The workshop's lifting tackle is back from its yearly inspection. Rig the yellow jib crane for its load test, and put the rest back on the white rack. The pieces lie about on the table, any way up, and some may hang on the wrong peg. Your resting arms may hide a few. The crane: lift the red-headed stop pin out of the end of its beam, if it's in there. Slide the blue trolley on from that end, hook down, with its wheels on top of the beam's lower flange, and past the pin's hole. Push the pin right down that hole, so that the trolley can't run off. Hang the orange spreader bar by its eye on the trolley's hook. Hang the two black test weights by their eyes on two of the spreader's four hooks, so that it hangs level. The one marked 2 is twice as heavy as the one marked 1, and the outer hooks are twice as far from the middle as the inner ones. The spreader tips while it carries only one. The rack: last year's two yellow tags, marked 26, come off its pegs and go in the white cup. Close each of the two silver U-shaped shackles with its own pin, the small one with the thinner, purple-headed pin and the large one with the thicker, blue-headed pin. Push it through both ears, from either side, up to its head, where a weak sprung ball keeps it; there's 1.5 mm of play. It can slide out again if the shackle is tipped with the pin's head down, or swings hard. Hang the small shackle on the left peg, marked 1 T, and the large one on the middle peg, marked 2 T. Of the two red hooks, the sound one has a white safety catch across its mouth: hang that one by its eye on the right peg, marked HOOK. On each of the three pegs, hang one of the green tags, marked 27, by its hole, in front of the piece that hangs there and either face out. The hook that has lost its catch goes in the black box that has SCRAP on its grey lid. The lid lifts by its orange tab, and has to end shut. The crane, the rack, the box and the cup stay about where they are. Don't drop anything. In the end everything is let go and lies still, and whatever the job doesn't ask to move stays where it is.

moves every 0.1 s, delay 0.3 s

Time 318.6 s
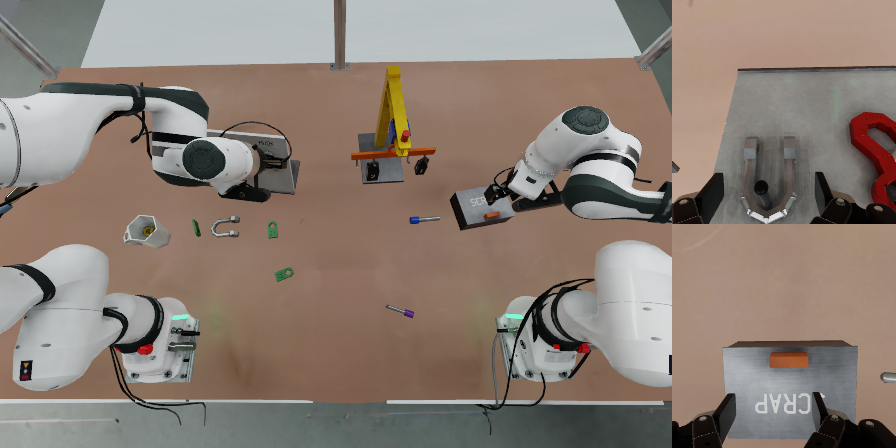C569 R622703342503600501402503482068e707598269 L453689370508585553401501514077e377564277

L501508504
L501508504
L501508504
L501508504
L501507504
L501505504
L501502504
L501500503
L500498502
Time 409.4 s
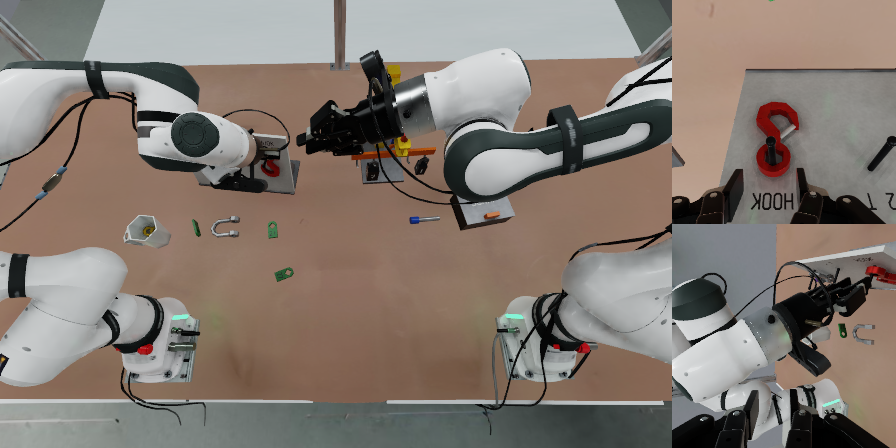C569 R487618332410543496543590504030e654580308 L453677366505588547401499512048e340583299

L499500494
L499500494
L499500495
L499500496
L499500497
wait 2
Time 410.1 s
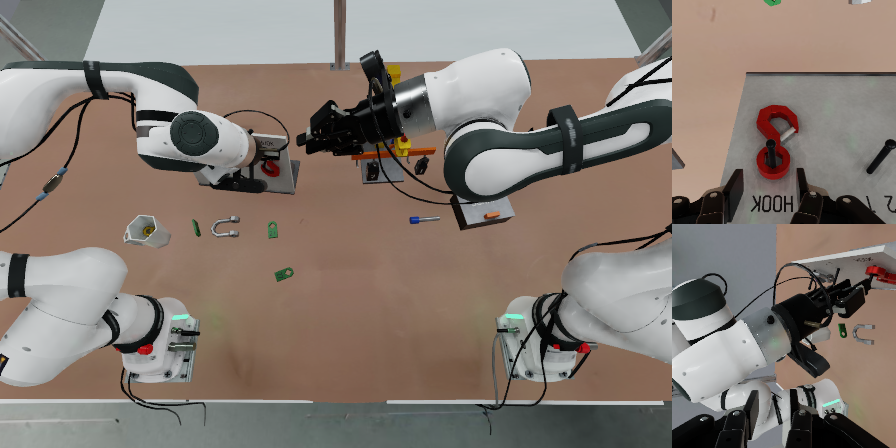C569 R487618332410543496543590504030e654580308 L453677365505589546401500511048e339583300

hold
hold
hold
L497502496500496500540
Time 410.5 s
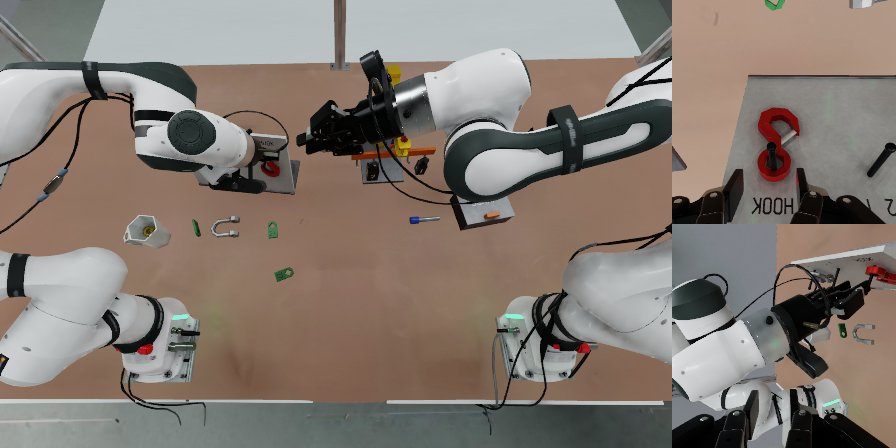C569 R487618332410543496543590504030e654580308 L453677365506589545401501512048e338584300

L496503490500492499540
L491507481499484498540
L488510473499478498528
L483514470499474498516
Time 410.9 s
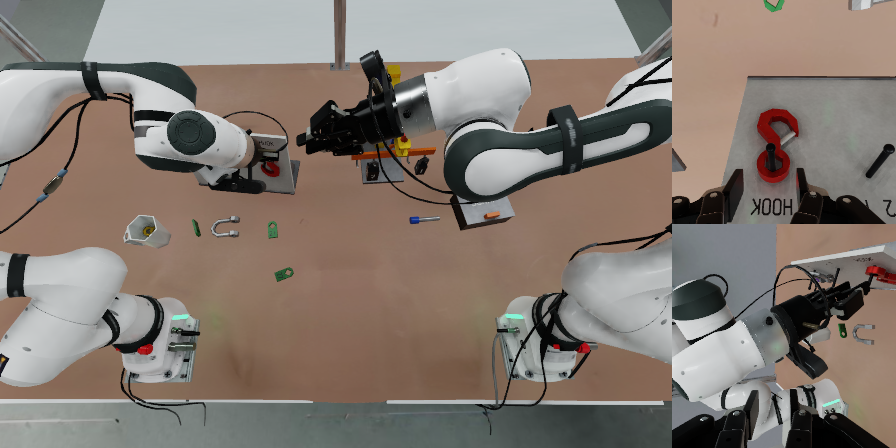C569 R487618332410543496543590504030e654580308 L452678364505589545401501511054e338584300

L481516470499472498500
L478520473499472498500
L476522475500471499500
L473524478500471499500
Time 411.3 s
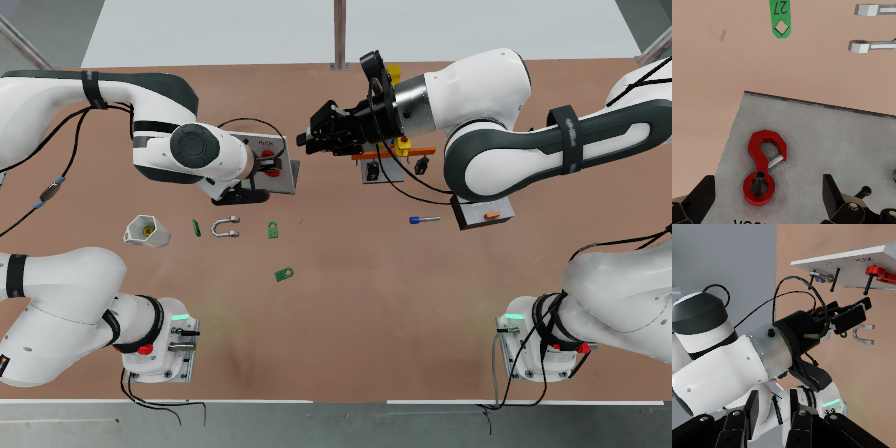C569 R487618332410543496543590504030e654580308 L449680356499591542400503491088e338583298

L472526479500471500500
L472527482500471500500
L472528483500471500500
L472528485501470500500
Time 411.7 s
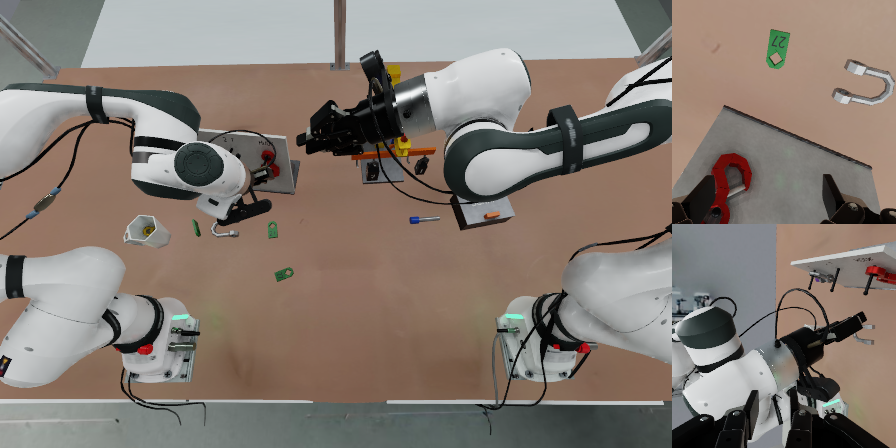C569 R487618332410543496543590504030e654580308 L442686346491593537407505465088e337582296

L471529487501470500500
L471530489500470501500
L471532490500470500500
L473532493499470500500
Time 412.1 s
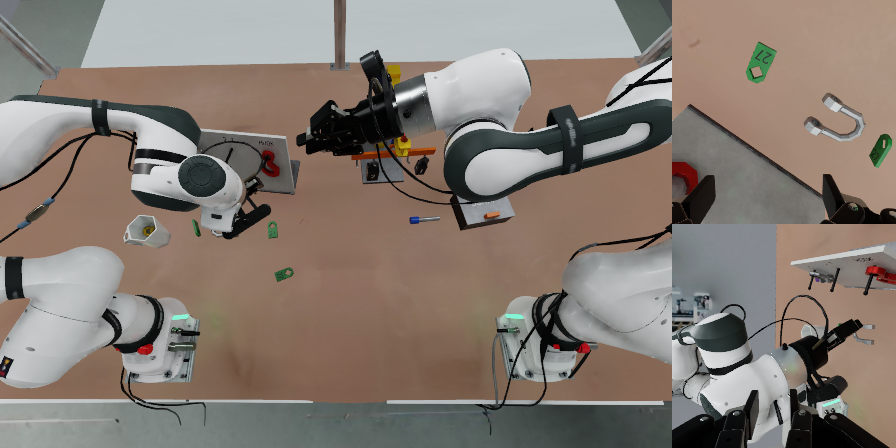C569 R487618332410543496543590504030e654580308 L434693339484594530420506441088e337581294

L475532494500471499500
L476531497500471499500
L477531498500470499500
L478530501500470499500
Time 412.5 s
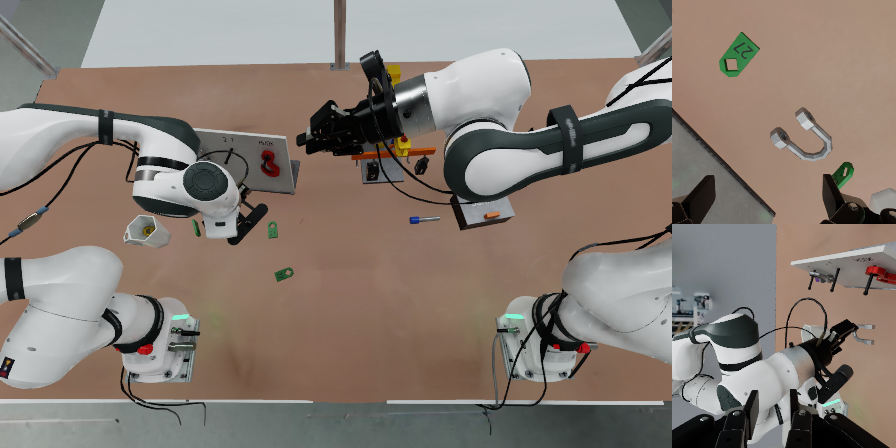C569 R487618332410543496543590504030e654580308 L425702333477595521442503419088e339580292

L480528503500471499500
L485521506501478500500
L487519507502480500500
L489516509502481501500
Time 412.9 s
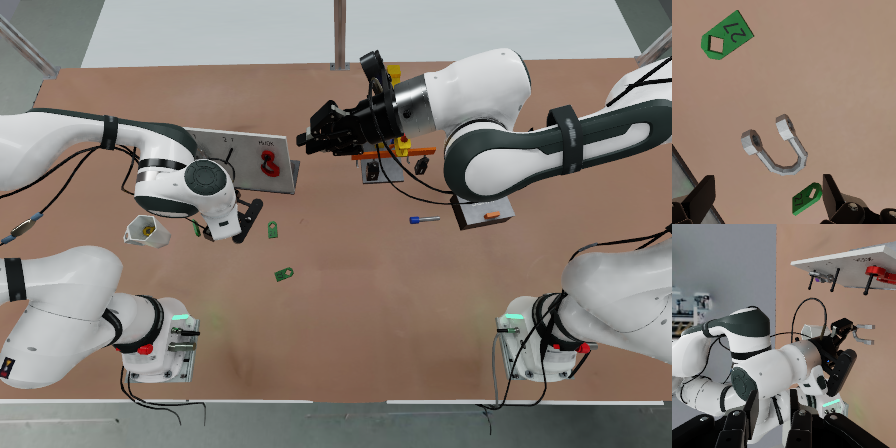C569 R487618332410543496543590504030e654580308 L420709330475596512463501407088e340579292

L490516509502481501500
L491513510503484501500
L493512513503485502500
L494511514503486502500
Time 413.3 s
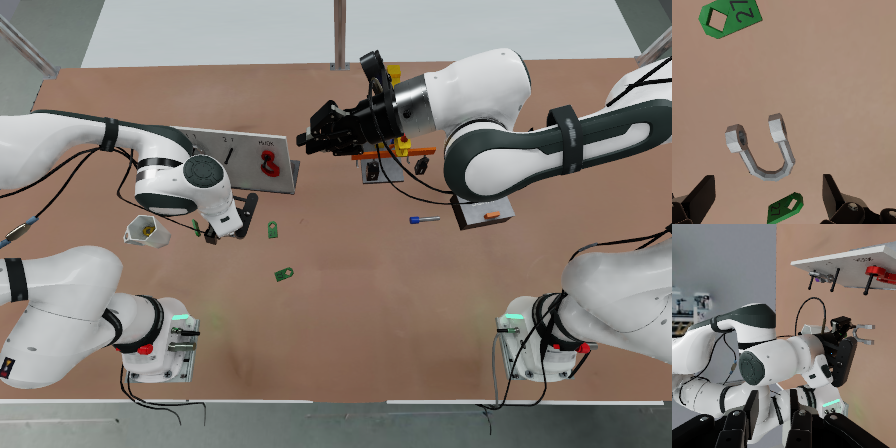C569 R487618332410543496543590504030e654580308 L416714329475597504480499402088e342578292

L495510515503486502500
L496508517504487502500
L496507518504487502500
L497505519505489502500
